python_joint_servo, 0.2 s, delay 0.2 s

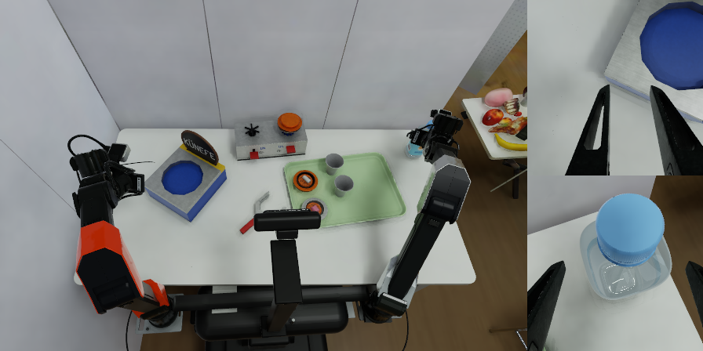R joints -23 125 -94 3 1 0, 515 -545 118, 75 -31 -58, -38 -92 1, 89. L joints 22 80 -69 34 -23 21, 304 385 196, 70 -8 -71, -12 -99 0, 29. Camera -169 40 955, 53 -2 -85, -1 -100 1
right.servo_j([-0.396, 2.174, -1.637, 0.053, 0.022, 0.000])
right.gripper.move(0.089)
left.servo_j([0.392, 1.395, -1.197, 0.591, -0.394, 0.364])
left.gripper.move(0.029)

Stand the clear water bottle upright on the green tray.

right.servo_j([-0.393, 2.243, -1.720, 0.074, 0.023, 0.000])
right.gripper.move(0.085)
